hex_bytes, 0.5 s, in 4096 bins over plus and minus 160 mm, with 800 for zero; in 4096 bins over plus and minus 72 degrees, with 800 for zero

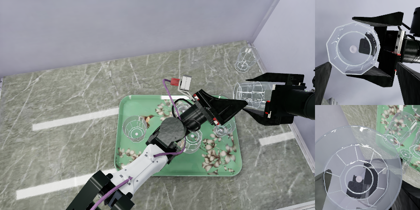R 259 485 257, -27 77 58, -5 59 -81, 76. L 215 487 236, 78 -37 51, -13 -89 -44, 86. Camera 743, 1 91 42, 100 -1 0

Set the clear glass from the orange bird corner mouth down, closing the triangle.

7FC7FD7FE80080080099585D83094B7E580E80C009
